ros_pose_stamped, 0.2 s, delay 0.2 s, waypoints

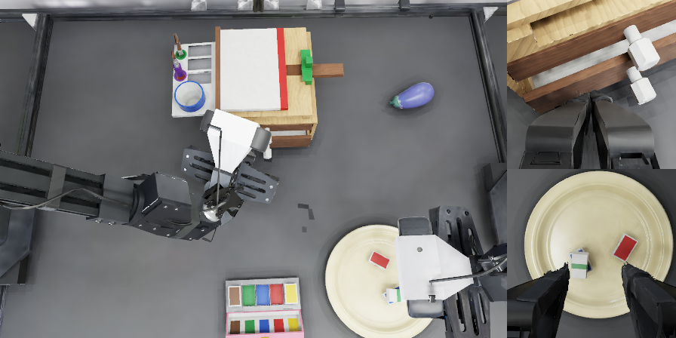R -93 -185 132, 0 34 -94, 100 -1 0, 38. L 122 27 29, 69 -26 -68, -37 -93 -1, 0. Camera -116 8 679, 30 1 -95, -1 -100 -1
right_pose: {position: {x: -0.0928, y: -0.1853, z: 0.1317}, orientation: {x: -0.701, y: -0.692, z: -0.122, w: 0.122}}
right_gripper: {position: 0.0384}
left_pose: {position: {x: 0.1216, y: 0.0274, z: 0.0292}, orientation: {x: 0.899, y: -0.174, z: 0.395, w: 0.069}}
left_gripper: {position: 0.0000}

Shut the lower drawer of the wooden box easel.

right_pose: {position: {x: -0.0933, y: -0.1855, z: 0.1321}, orientation: {x: -0.700, y: -0.693, z: -0.123, w: 0.127}}
right_gripper: {position: 0.0380}
left_pose: {position: {x: 0.1347, y: 0.0273, z: 0.0409}, orientation: {x: 0.897, y: -0.169, z: 0.401, w: 0.073}}
